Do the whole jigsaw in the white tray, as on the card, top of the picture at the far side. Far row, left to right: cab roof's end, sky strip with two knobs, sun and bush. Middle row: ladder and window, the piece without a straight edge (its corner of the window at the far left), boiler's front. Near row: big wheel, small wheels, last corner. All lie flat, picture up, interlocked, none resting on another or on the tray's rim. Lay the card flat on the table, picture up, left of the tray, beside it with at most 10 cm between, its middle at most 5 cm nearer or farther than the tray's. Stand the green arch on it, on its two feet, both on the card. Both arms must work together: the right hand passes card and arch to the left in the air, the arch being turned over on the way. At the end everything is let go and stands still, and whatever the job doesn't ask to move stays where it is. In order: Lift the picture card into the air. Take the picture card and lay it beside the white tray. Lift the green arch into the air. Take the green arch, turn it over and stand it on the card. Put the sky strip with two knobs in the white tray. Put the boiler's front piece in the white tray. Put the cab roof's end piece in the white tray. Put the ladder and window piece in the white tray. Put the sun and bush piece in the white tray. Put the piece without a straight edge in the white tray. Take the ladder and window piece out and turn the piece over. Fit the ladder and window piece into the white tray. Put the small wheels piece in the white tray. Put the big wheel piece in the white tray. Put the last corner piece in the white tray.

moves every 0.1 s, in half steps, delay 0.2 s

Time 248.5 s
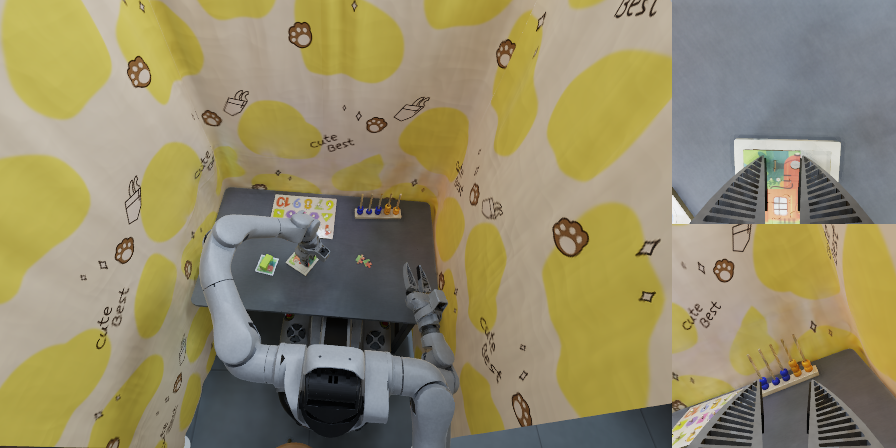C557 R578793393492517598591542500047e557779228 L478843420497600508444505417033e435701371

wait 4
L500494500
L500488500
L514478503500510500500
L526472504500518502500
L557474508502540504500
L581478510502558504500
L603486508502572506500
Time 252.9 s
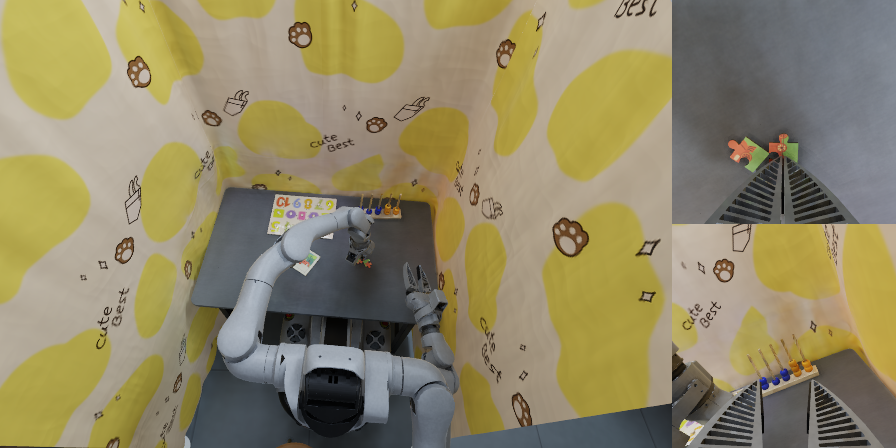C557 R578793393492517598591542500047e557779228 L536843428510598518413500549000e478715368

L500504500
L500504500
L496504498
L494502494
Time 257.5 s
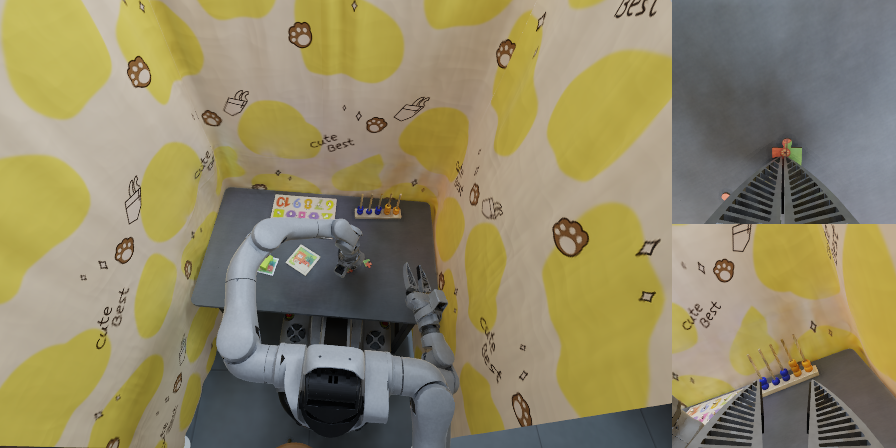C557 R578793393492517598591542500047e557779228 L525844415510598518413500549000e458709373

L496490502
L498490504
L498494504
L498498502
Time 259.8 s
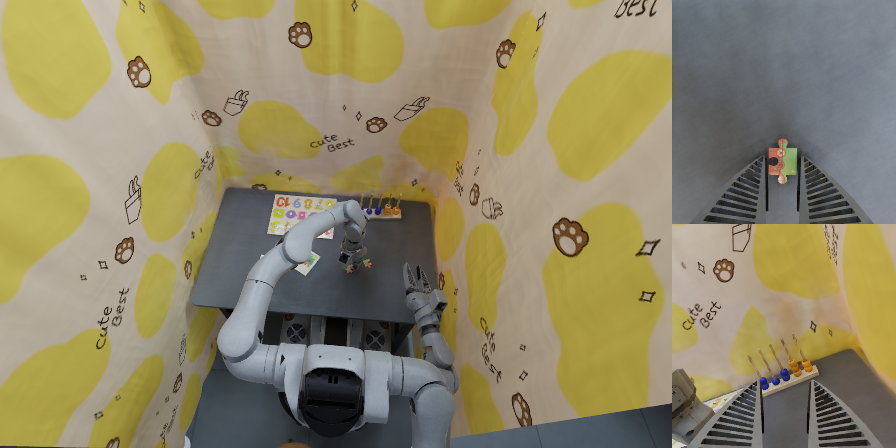C557 R578793393492517598591542500047e557779228 L524842415500600500413500549031e479717367

hold
L500504502
L500508502
L498508500
L498508498
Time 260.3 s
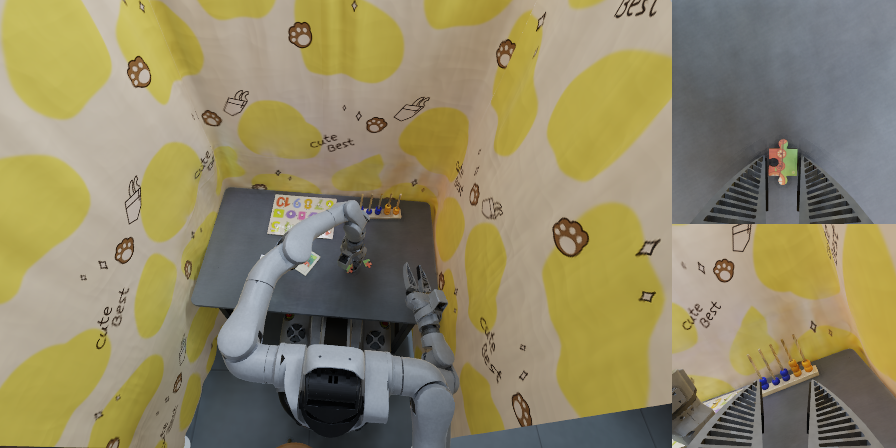C557 R578793393492517598591542500047e557779228 L524843415500600500412500548031e479717367

L498506500
L500504500
L500504500
hold
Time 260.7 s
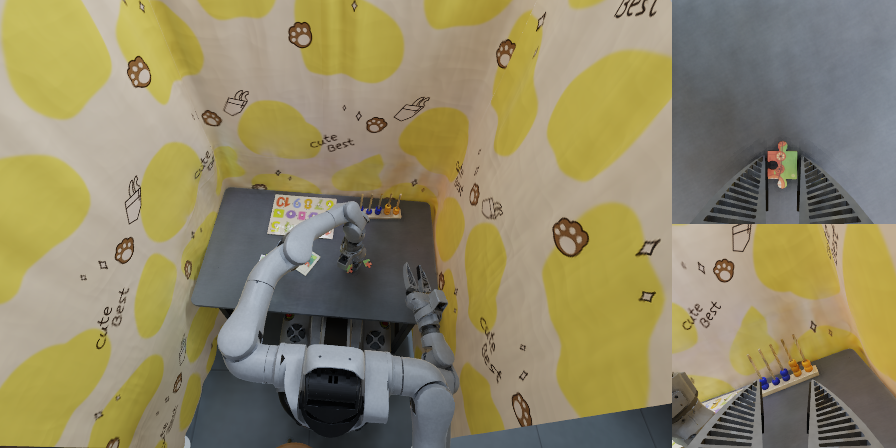C557 R578793393492517598591542500047e557779228 L523844415500600500412500548031e479718367

L500504500
L500506500
L500506500500500502495
L500506500500500502495
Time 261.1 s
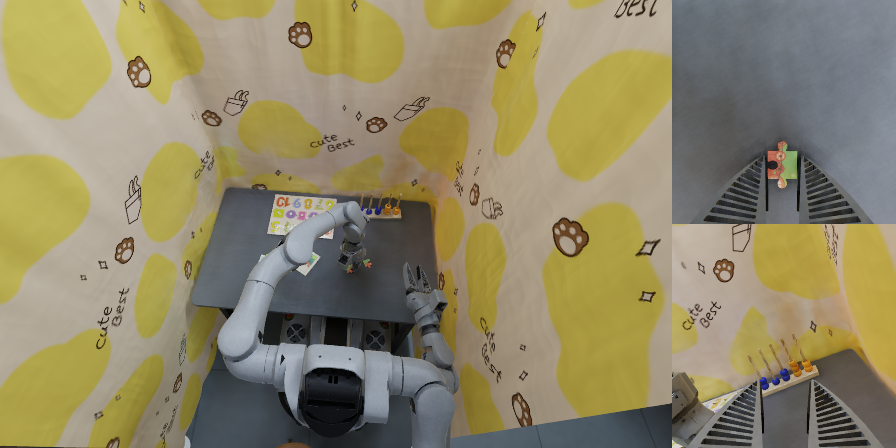C557 R578793393492517598591542500047e557779228 L523844415500600500413500548031e480718367

L500506500500500500495
L500500500500500500495
L498500500500500502495
L498496498500500502495
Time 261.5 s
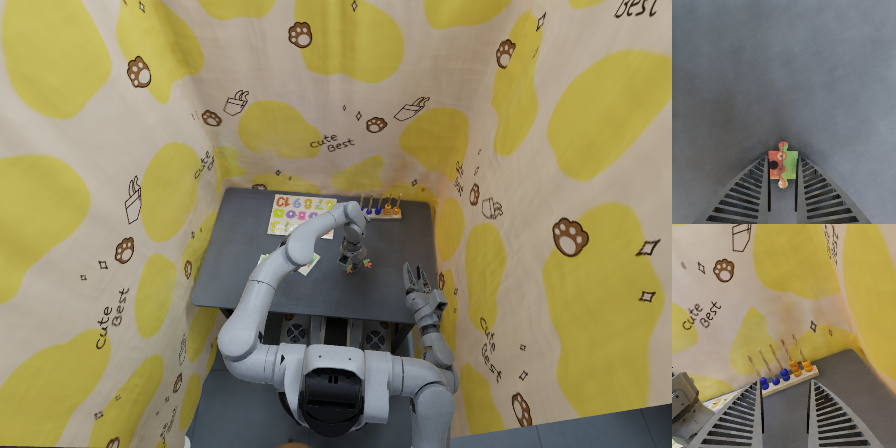C557 R578793393492517598591542500047e557779228 L524844415500600500412500548026e481719367

L498496498502500500507
hold
Le508508495
Le516514493
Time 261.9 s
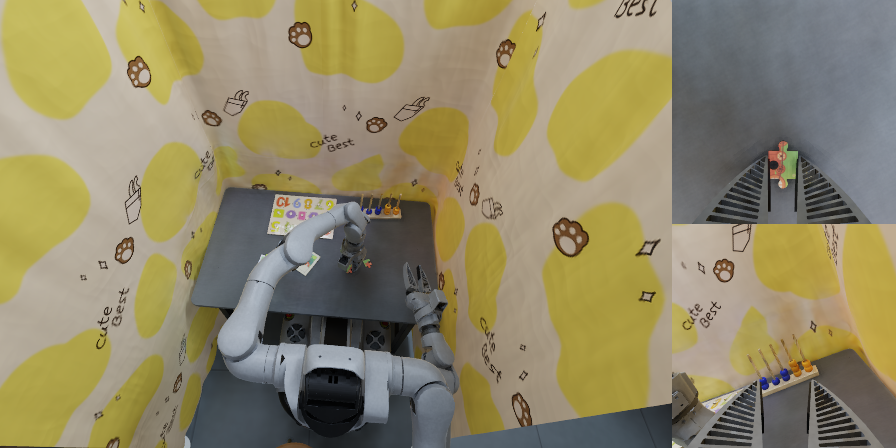C557 R578793393492517598591542500047e557779228 L523844414499600501413499549026e480718367

L502496502e514516495
L502496502e510518495
Le510518495
Le510518495
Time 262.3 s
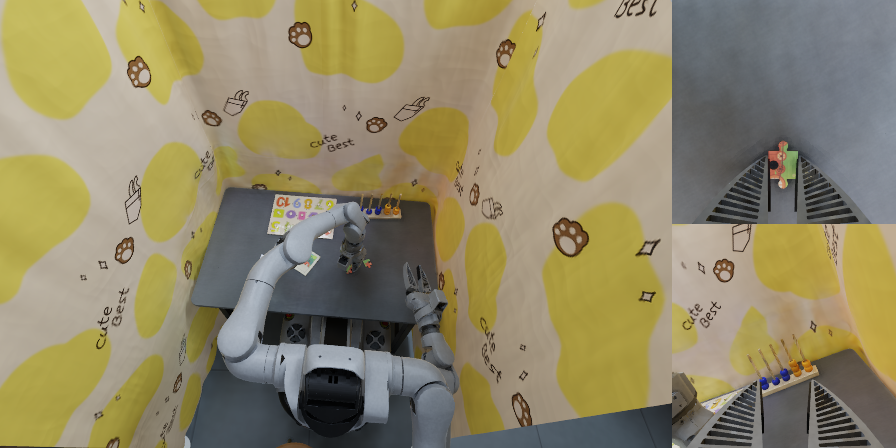C557 R578793393492517598591542500047e557779228 L523844414500600500412500548026e479717367

L500494502e508502495
L502488502e506498498
L502478500500496500500
L494474498498492500500
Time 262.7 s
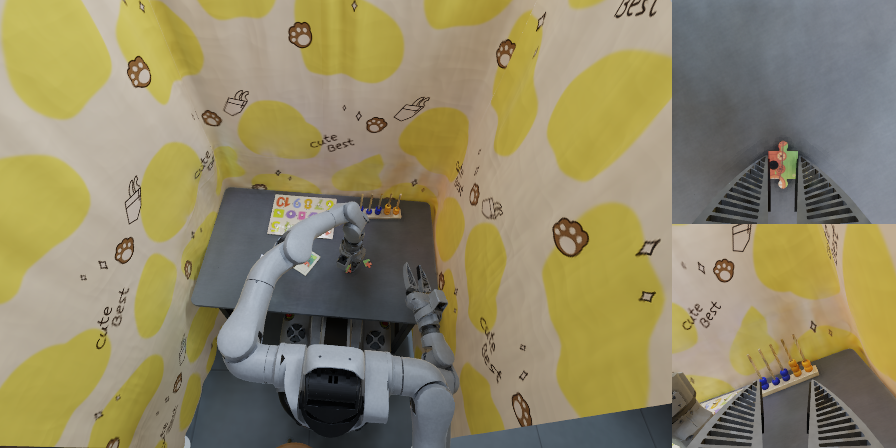C557 R578793393492517598591542500047e557779228 L522844415499600501412499548026e479716367

L474472504500478498500
L456474507500466498500e414458529
L431480513502452500500
L423488510500442500500
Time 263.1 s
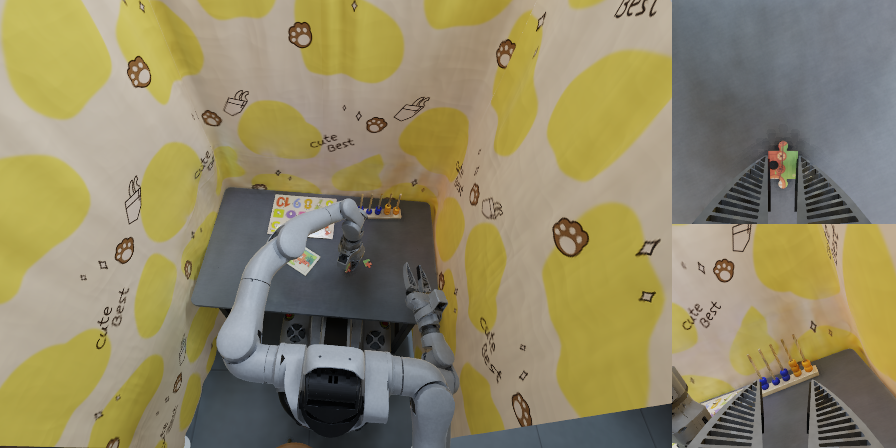C557 R578793393492517598591542500047e557779228 L520839414500600500408500539026e473711369

L409492511500434500500
L405494511502428500500
L399494512502424500500
L399494512502424500500
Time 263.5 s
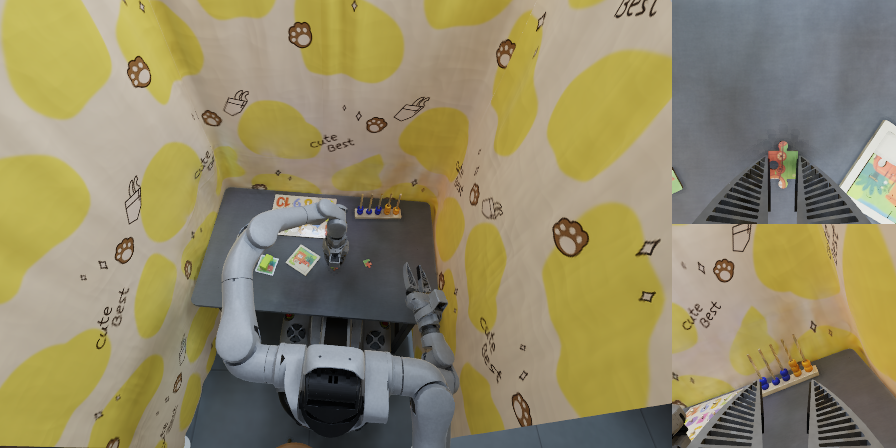C557 R578793393492517598591542500047e557779228 L506837415499600500400499505026e456705372

L400498509500428500500e407490487
L404500509500430498500e413496485
L414506504500434498500
L422506506500442500500
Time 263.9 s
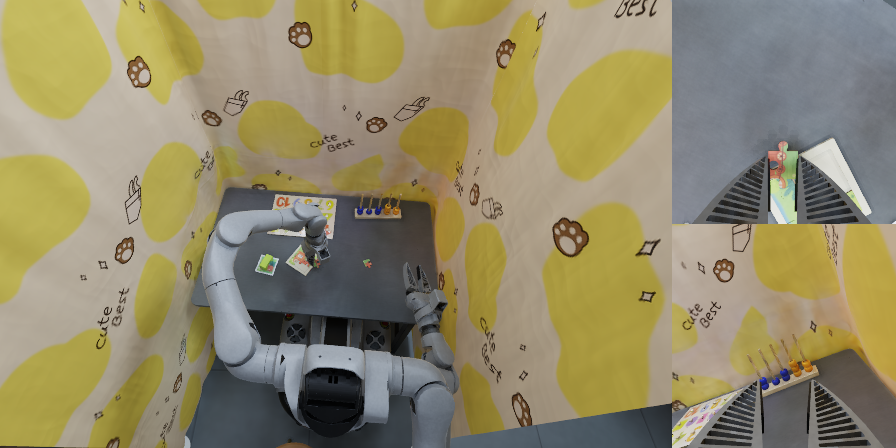C557 R578793393492517598591542500047e557779228 L484837417499600500414500449026e436700371

L440508504500454500500
L452510504500464500500
L472512500500480500500
L486512499500490500500
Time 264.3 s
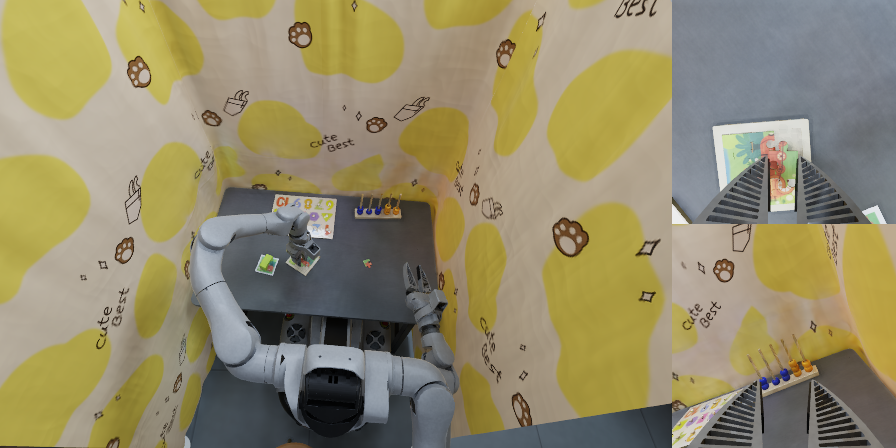C557 R578793393492517598591542500047e557779228 L470839418499600500439500421026e425700368

L496510494
L498510494
L500508494
L500506494
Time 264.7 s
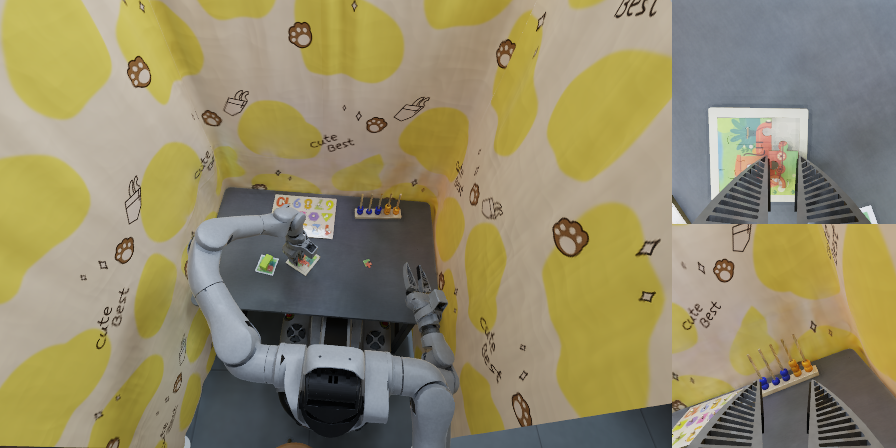C557 R578793393492517598591542500047e557779228 L467840418499600501444500417026e424701368

L500504496
L500504496
L500504496
L500504496
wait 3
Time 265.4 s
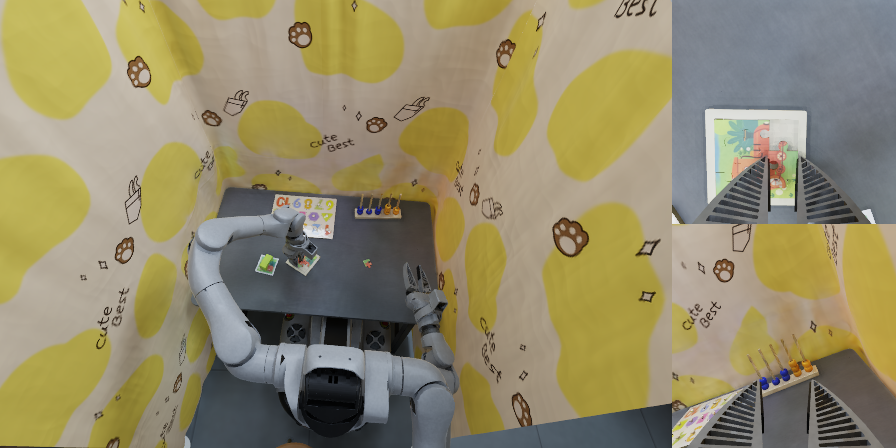C557 R578793393492517598591542500047e557779228 L467841418499600501445500417026e424701368

hold
hold
L500504500
L500508500
L500510500
L500508500
L500506498
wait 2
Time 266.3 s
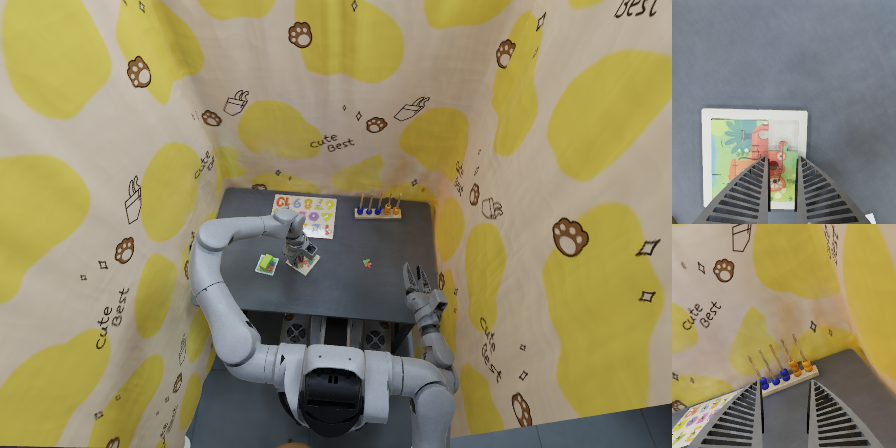C557 R578793393492517598591542500047e557779228 L467842418499600500445500416026e424703368

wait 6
L500500502500502500500
L500500502500504500500
hold
hold
hold
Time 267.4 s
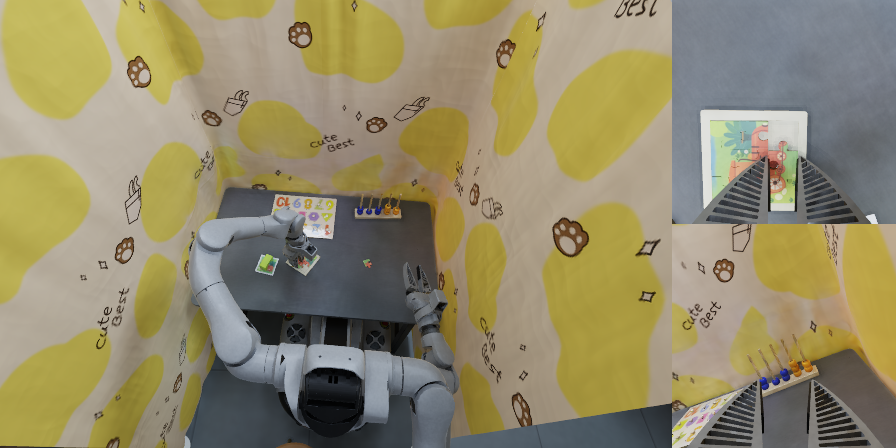C557 R578793393492517598591542500047e557779228 L467843417500600500444500417026e424703368

hold
hold
hold
hold
hold
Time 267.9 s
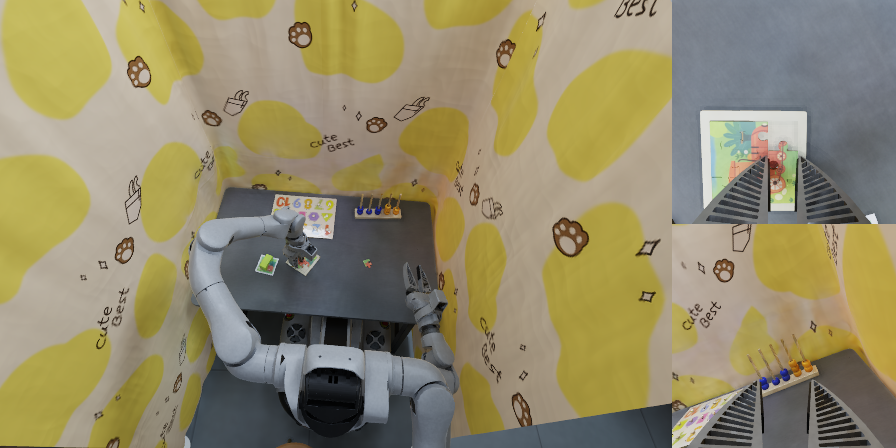C557 R578793393492517598591542500047e557779228 L467843417500600500444500417026e424703368

L500500500500500500514
L500500500500500500506
hold
hold
hold
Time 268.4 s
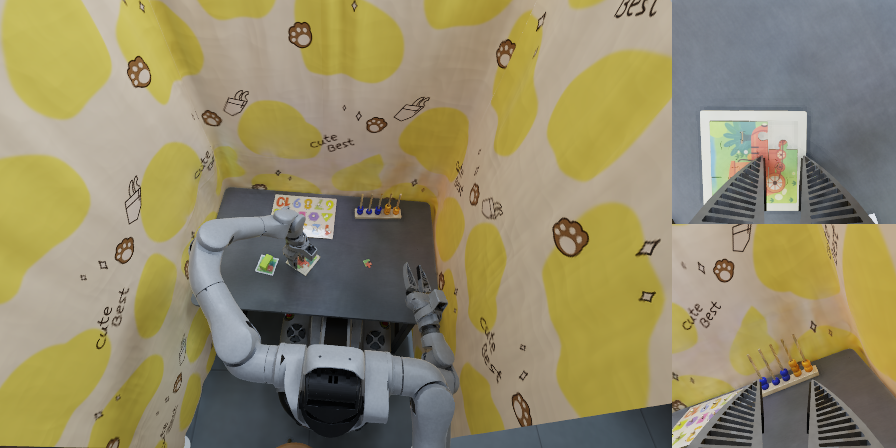C557 R578793393492517598591542500047e557779228 L467843417500600500444500417033e424703368

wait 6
L500494500
L500490500
L512482503500504500500
L524476504500506500500
L557476508502512500500
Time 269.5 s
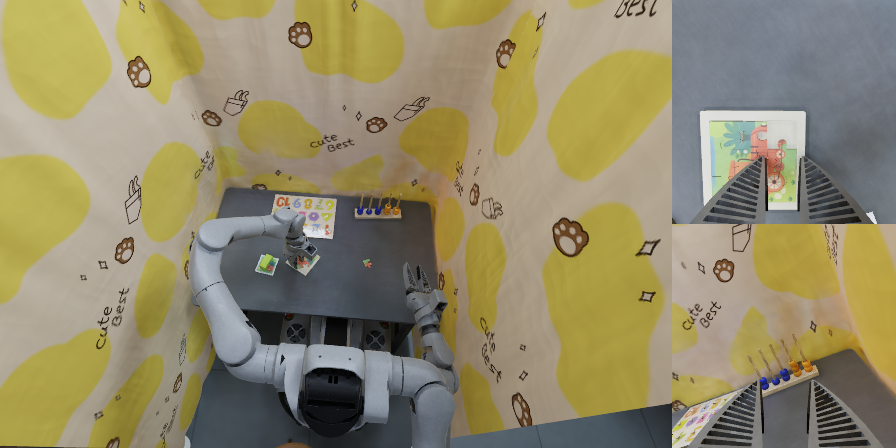C557 R578793393492517598591542500047e557779228 L467842417499600500444500417032e424702368

L581478508502516502500
L607488506502522502500
L623498503502526502500
L635504502502530502500
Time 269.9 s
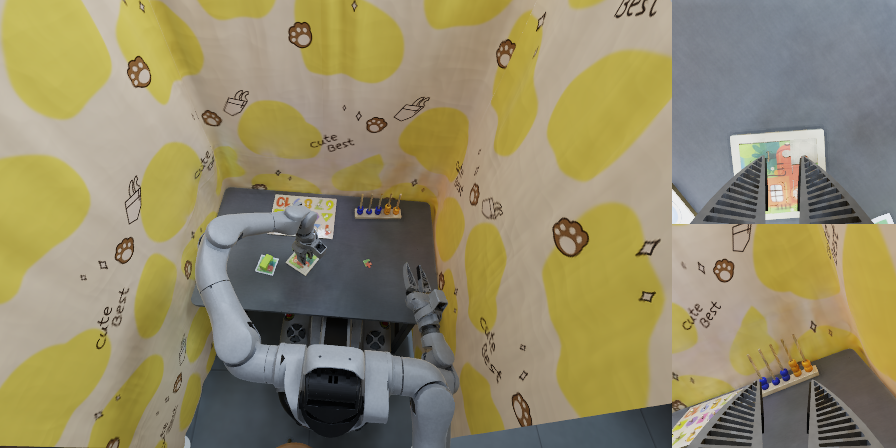C557 R578793393492517598591542500047e557779228 L479837419498600502436500423032e433701370

L641504505502532504500
L645504503502532504500
L646506501504532502500
L634510500504530502500
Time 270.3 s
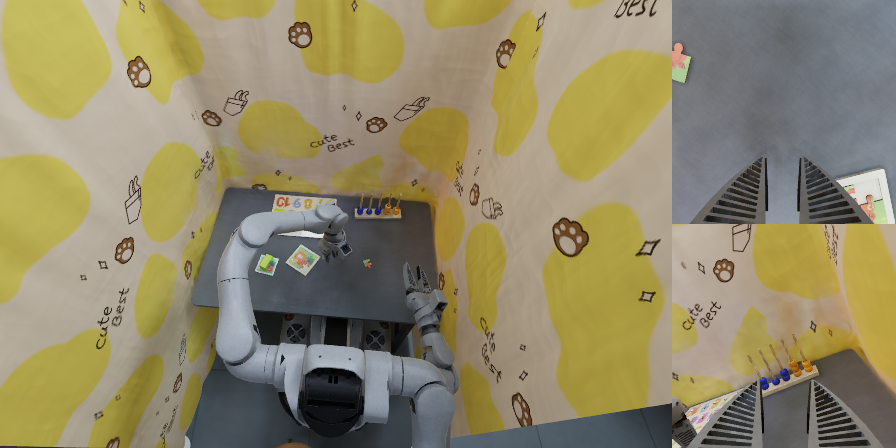C557 R578793393492517598591542500047e557779228 L506837422497600504422500438032e453705372

L626512501502528502500
L606514498502524500500
L590518493500520500500
L556516494500512500500
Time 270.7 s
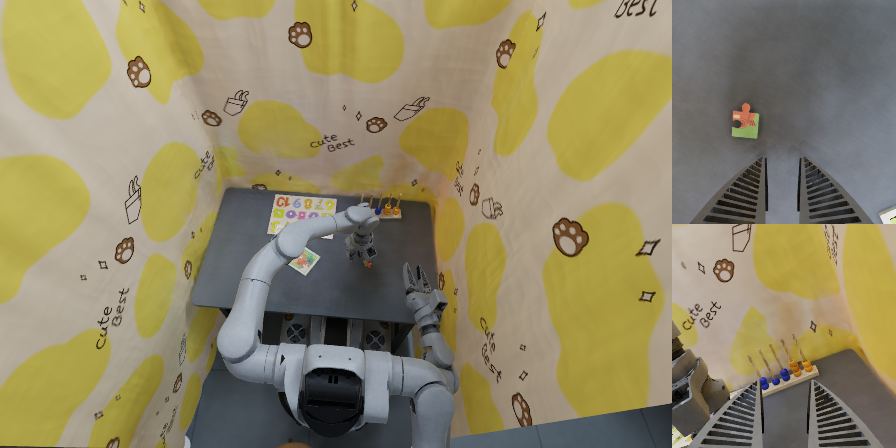C557 R578793393492517598591542500047e557779228 L531838424496600508411500455032e476714368

L537518487500506500500
L516514495e529524480
L510510493
L504506496
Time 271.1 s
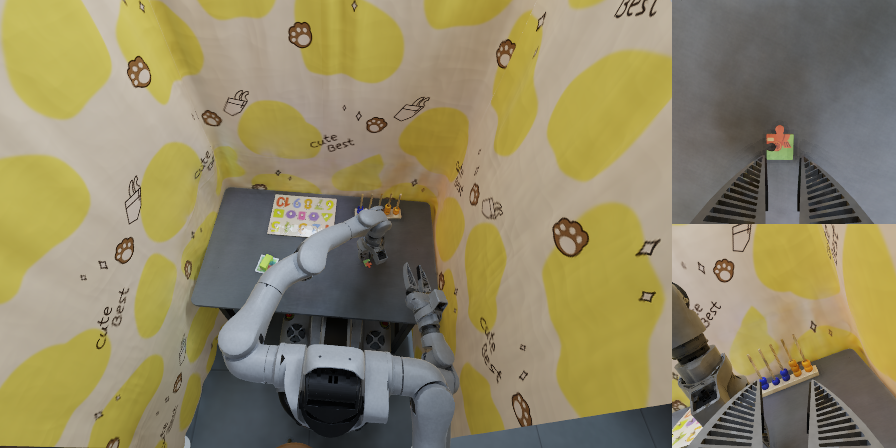C557 R578793393492517598591542500047e557779228 L540840424496600509408500461032e489722361

hold
hold
hold
hold
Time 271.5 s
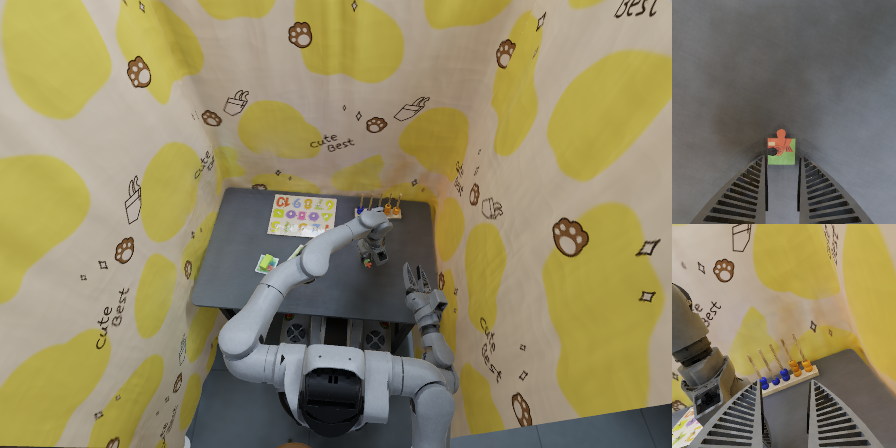C557 R578793393492517598591542500047e557779228 L541841423496600509408500461032e491724360

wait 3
L502500500500500500468
L502500500500500500468
L500504498498500500490
L500504500
L502506498e502504498
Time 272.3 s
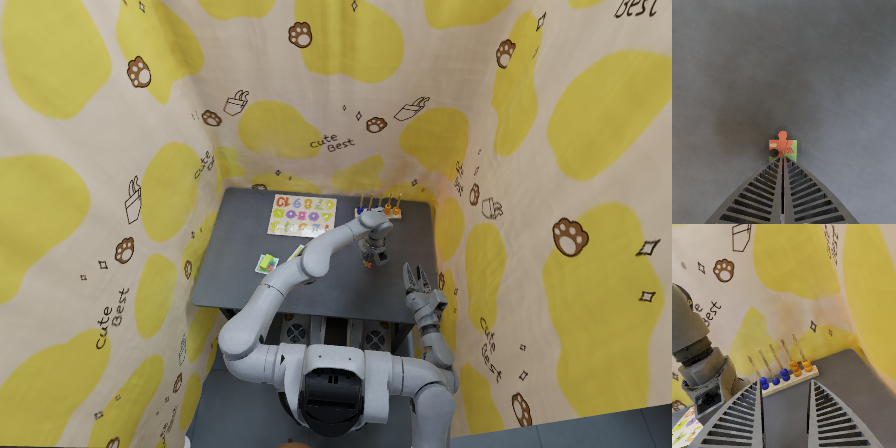C557 R578793393492517598591542500047e557779228 L541841423496600509408500461000e492724359

L502506498e496500502
L496512496
L496508498
L500506498
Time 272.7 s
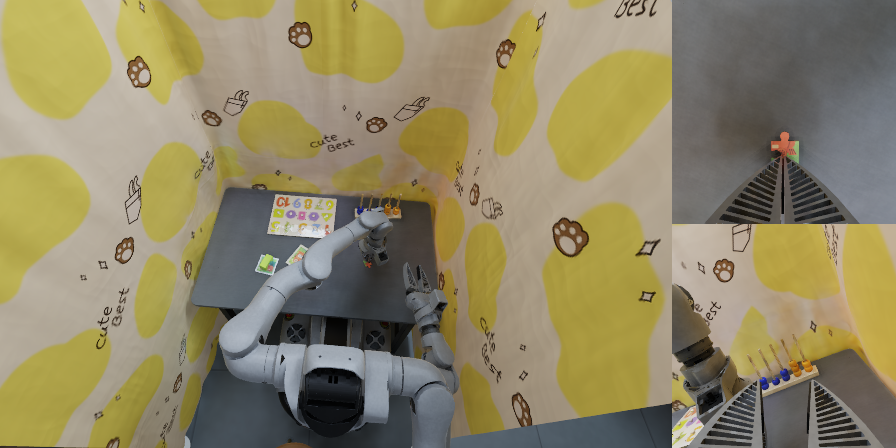C557 R578793393492517598591542500047e557779228 L542842423497600509408500462000e493726358

L500504500
L500504500
L502504500
L502504500
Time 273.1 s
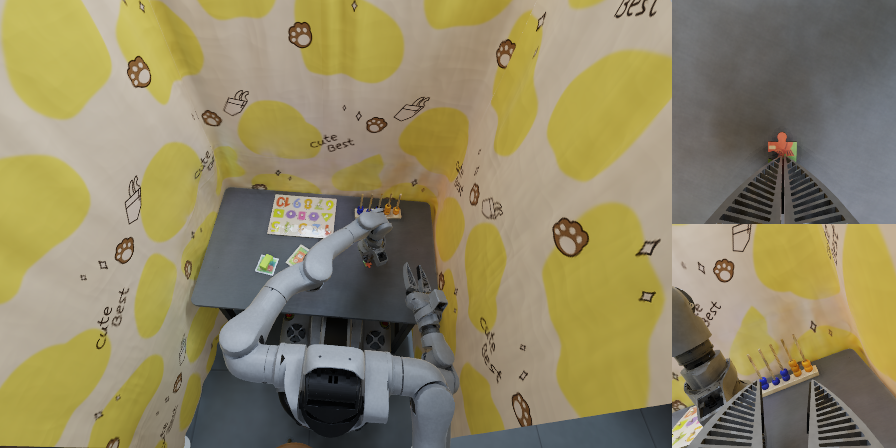C557 R578793393492517598591542500047e557779228 L541843423496600508408500461000e493727358

L502504500
L500504498
L498502496
L493500490
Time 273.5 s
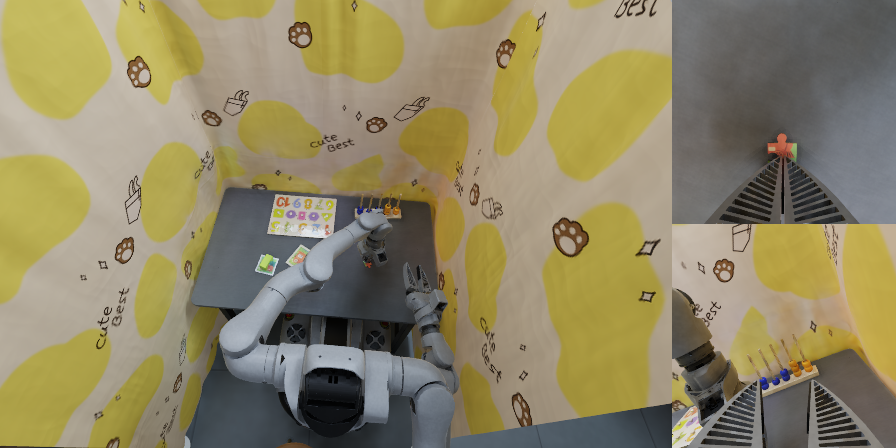C557 R578793393492517598591542500047e557779228 L541844423496600509408500461000e493727358

L489500485e433458549
L486500477e414444561
L474498472e420442554
L468498470e440452535
